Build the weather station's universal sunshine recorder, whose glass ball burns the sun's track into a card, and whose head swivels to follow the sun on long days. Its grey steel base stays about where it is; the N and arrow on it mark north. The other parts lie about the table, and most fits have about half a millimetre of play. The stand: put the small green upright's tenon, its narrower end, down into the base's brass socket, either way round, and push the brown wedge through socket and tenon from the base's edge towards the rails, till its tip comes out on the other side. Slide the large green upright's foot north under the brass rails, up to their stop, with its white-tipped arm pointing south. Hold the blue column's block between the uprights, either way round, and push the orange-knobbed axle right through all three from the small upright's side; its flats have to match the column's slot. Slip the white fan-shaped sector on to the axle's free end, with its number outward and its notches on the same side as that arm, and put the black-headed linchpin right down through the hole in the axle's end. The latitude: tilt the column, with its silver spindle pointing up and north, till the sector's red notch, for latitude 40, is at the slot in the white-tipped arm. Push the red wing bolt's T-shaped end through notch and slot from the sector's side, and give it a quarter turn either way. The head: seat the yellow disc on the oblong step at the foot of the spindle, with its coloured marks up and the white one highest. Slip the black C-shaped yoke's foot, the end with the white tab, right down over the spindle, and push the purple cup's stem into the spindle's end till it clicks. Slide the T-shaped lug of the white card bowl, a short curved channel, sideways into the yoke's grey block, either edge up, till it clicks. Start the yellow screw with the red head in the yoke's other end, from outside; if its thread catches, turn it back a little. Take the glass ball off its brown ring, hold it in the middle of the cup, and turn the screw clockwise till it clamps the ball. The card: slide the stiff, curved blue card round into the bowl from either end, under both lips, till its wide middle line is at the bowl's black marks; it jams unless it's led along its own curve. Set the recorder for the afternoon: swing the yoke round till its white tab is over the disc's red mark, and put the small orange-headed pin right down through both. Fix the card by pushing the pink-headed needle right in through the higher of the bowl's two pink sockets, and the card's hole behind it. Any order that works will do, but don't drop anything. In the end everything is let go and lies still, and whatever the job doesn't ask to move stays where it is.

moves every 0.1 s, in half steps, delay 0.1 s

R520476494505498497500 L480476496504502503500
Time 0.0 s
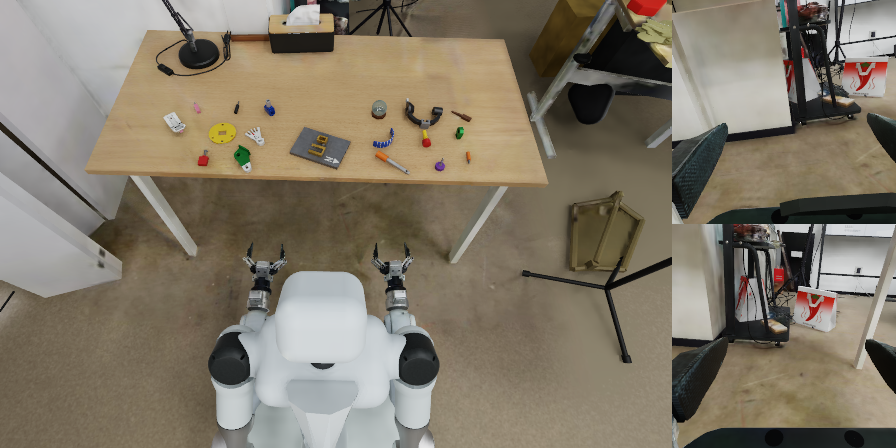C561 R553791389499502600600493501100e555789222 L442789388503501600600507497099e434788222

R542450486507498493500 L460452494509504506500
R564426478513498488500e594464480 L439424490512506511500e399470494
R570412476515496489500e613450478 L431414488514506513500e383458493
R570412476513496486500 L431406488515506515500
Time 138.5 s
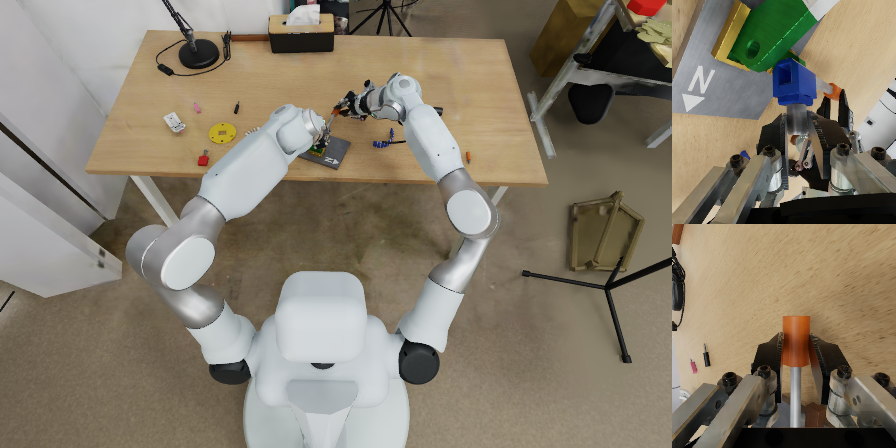C561 R503711466445566551563573474020e580673344 L496700433525572565467443575015e428642308

L499494504
L499492504
L499490504
L499488504
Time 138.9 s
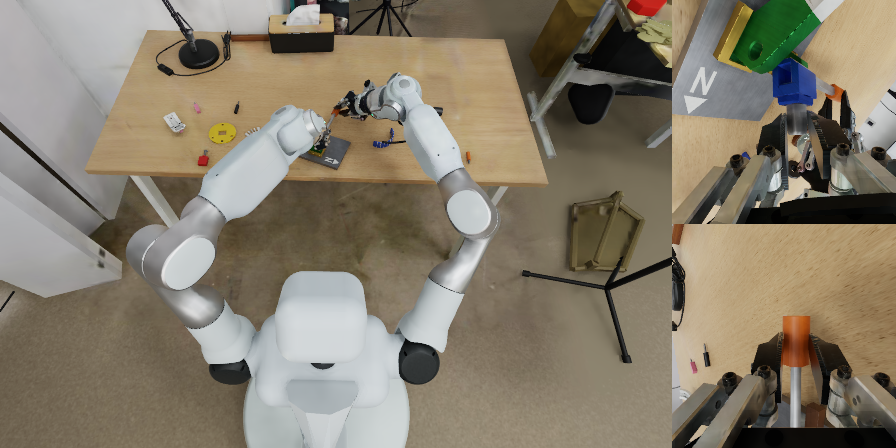C561 R503711466445566551563573474020e580673344 L496701433524572565468443575015e428642308

L499488504
L499488504
L499490504
L500492502
L500494502
L500496500
hold
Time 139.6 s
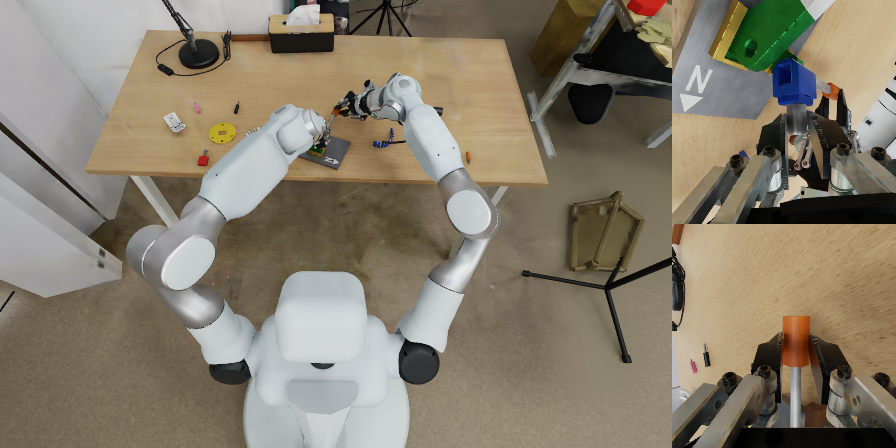C561 R503711466445566551563573474020e580673344 L496700433524571566467442575015e428642308

hold
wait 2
L500506500
L500510502500498500490
L500512502
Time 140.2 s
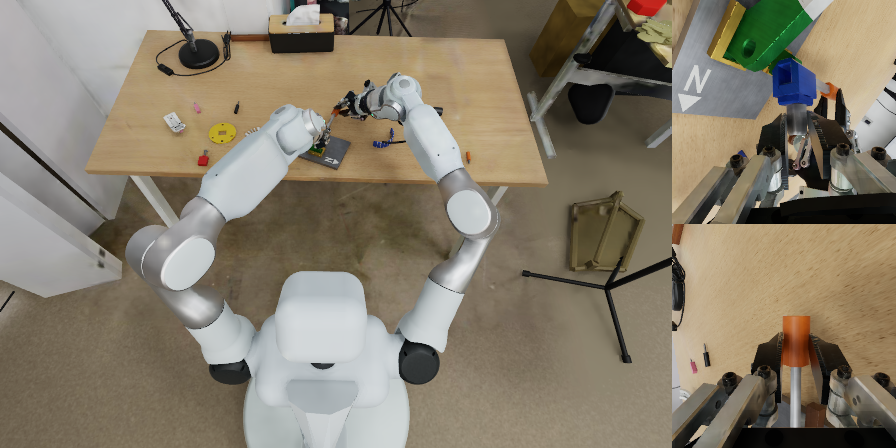C561 R503711466445566551563573474020e580673344 L496700434524571566467442574015e428642307

L500512500
L500512498
L500512498
L500512498
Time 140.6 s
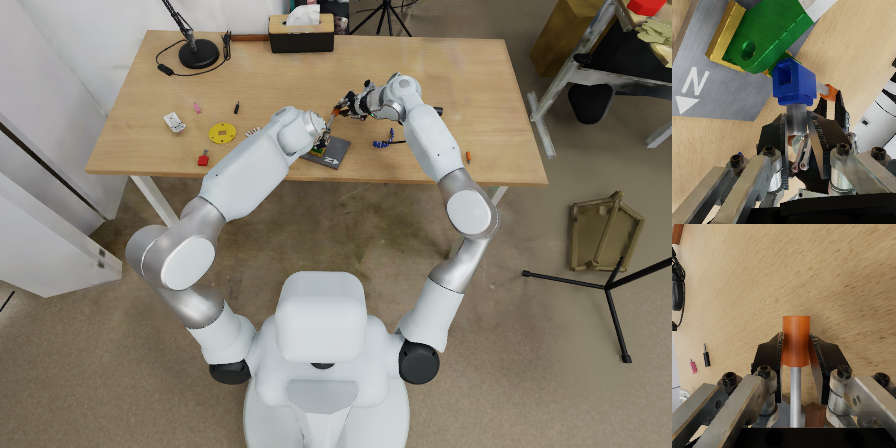C561 R503711466445566551563573474020e580673344 L496700434524570567466441574015e428642308

L500512498
L501512496
L501512496
L500512498
L500512498
L500512498
L500510498
L500510498
L500510498
L500510498
L500510498
L500510498
L503508495
L506504489
L502506488
L500506490
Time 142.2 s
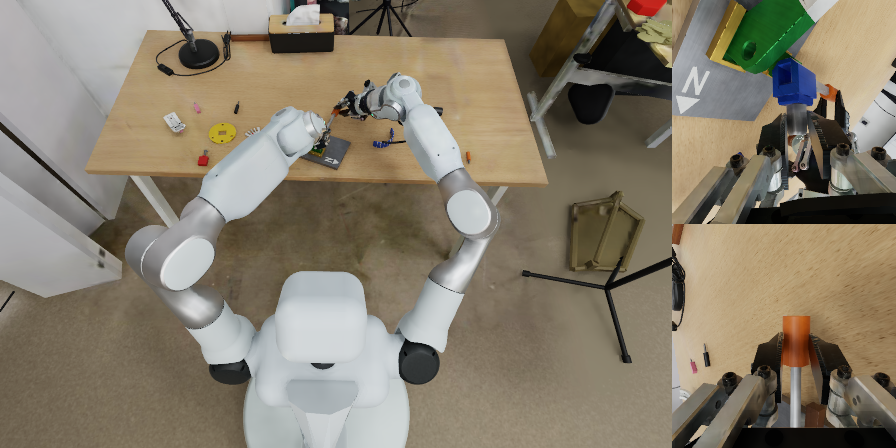C561 R503711466445566551563573474020e580673344 L496700434524570567466441573015e428642307

L495506495
L495506497
L494508501
L495508505
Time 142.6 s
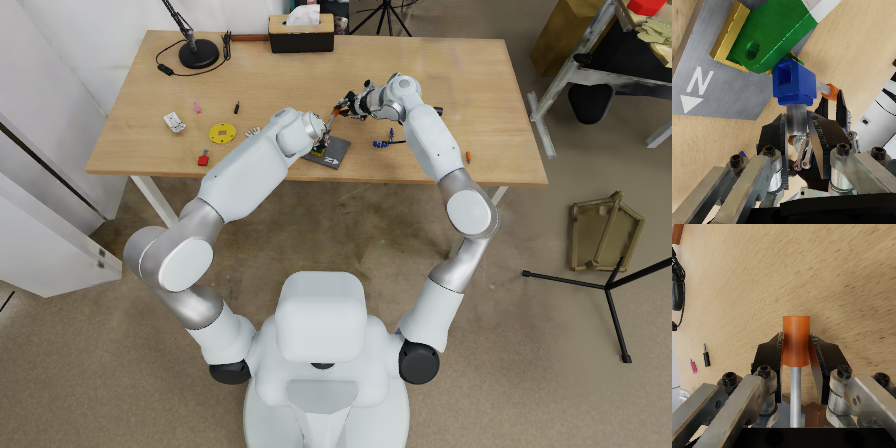C561 R503711466445566551563573474020e580673344 L496700433524570567466441574015e428641307

L499508506
L500508508
L504508503
L507508497
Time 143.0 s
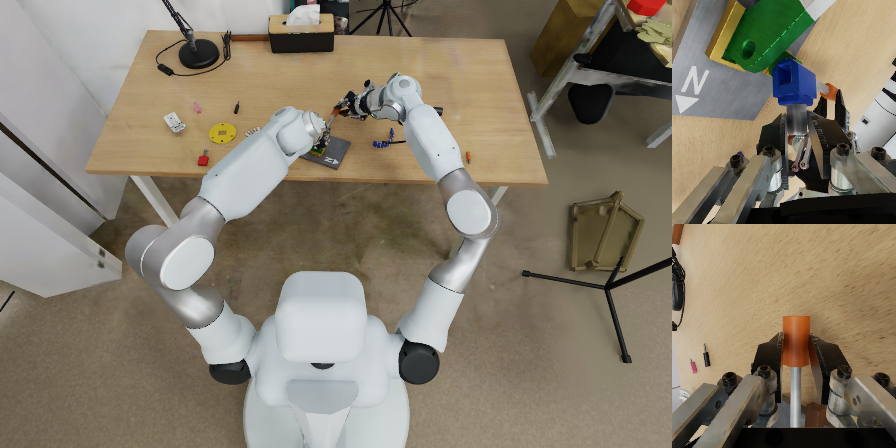C561 R503711466445566551563573474020e580673344 L496700434524570567466441574015e428642308

L501510494
L497512493
L497512493
L499510494
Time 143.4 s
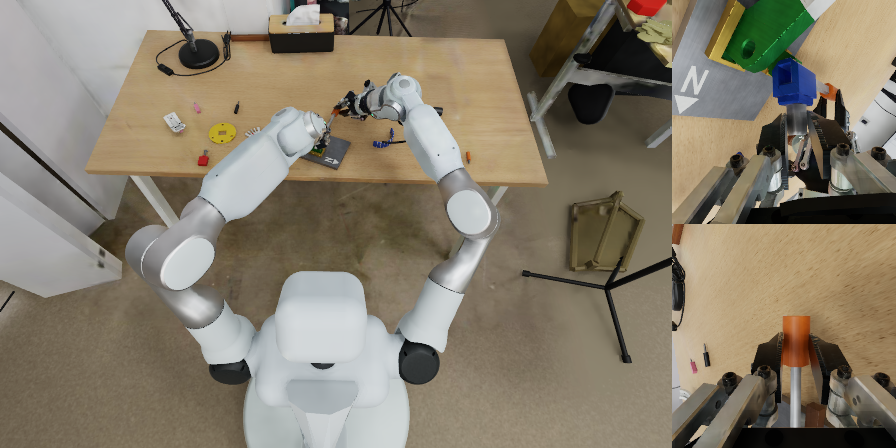C561 R503711466445566551563573474020e580673344 L496700434524570567466441573015e428642308

L499510496
L499510496
L499510496
L499510496
L499510496
L499510496
L499510496
L499510496
L499510496
L499510496
L499510496
L499504496
L499496496
L499490496
L498486498
L500490502
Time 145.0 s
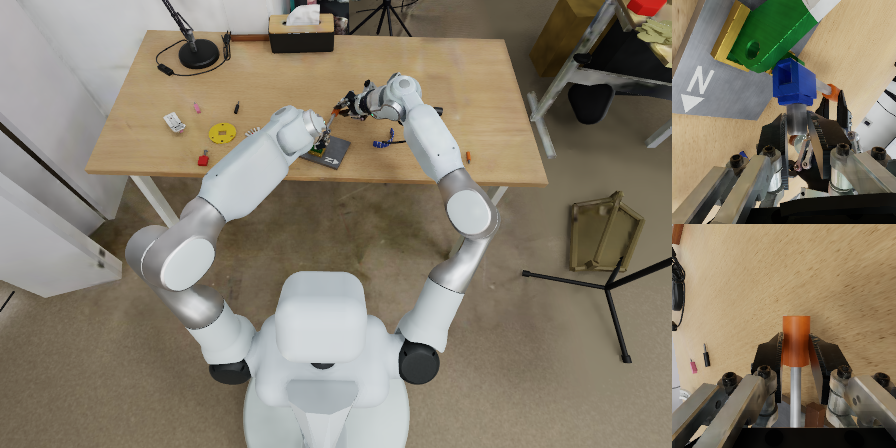C561 R503711466445566551563573474020e580673344 L496701433524571566467442575015e428641307

L499492504
L499492504
L499492504
L499490504
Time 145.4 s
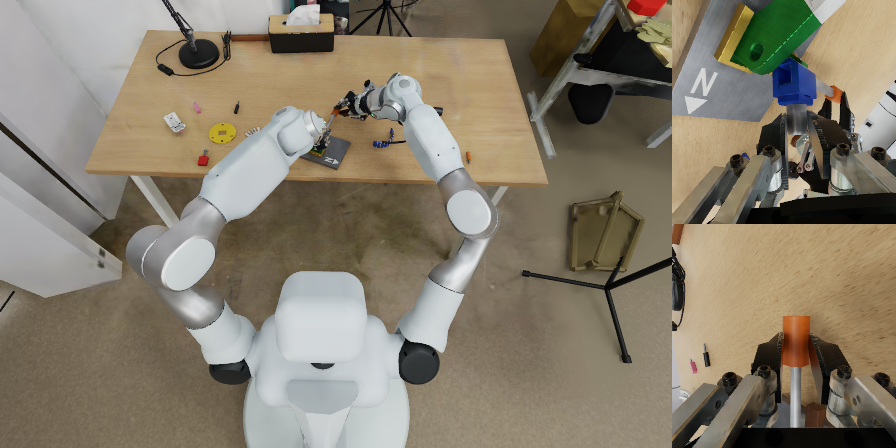C561 R503711466445566551563573474020e580673344 L496701433524572566467442575015e428641307

L499490504
L499490504
L499490504
L499492504
L502492502
L502494502
L500496502
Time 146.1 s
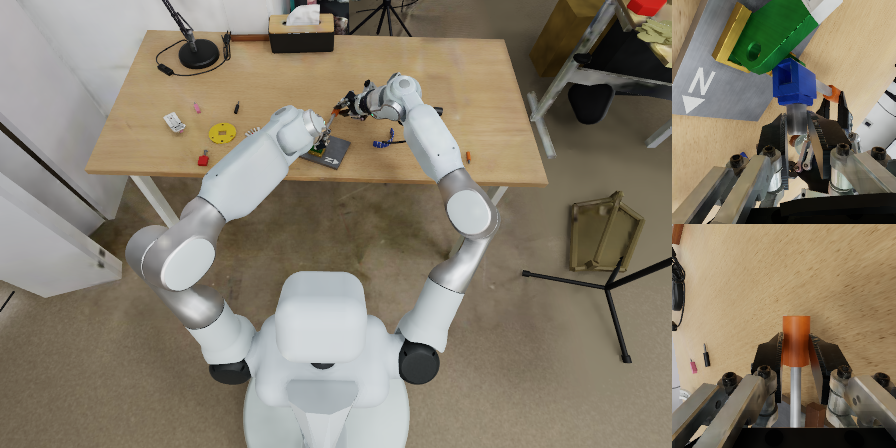C561 R503711466445566551563573474020e580673344 L496700433524571566467442574015e428641307

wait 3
L500502500
L500506500
L500510498
L500512498
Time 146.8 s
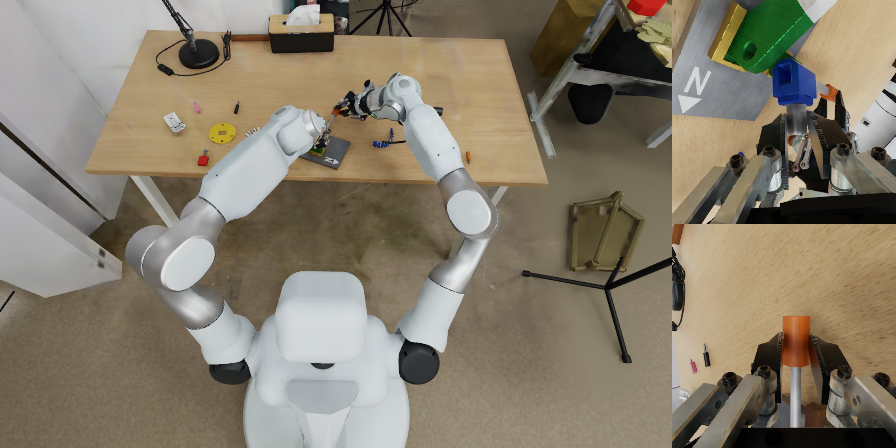C561 R503711466445566551563573474020e580673344 L495700433524571567467441574015e428641307

L502512498
L501514496
L501514496
L501514496
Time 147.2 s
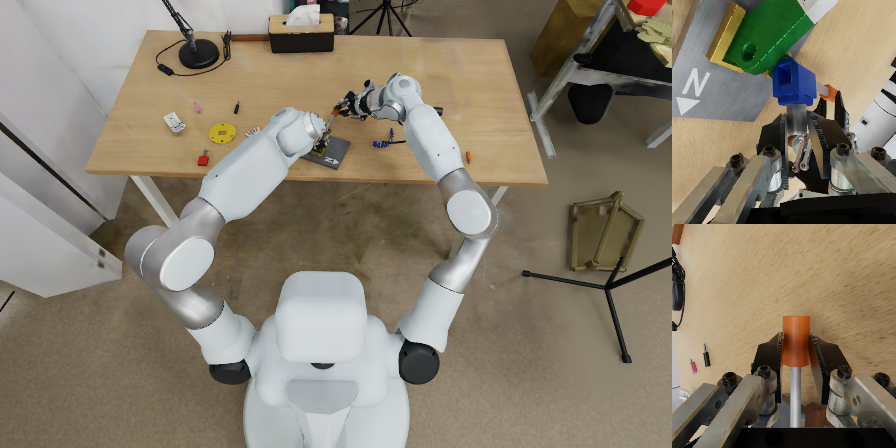C561 R503711466445566551563573474020e580673344 L495700434524570567466441573015e428642307

L501514496
L501514496
L501512496
L501512496
L501512496
L501512496
L501512496
L501512496
L501512496
L501512496
L501512496
L501504496
L501496494
L501494494
L499494494
L498494498
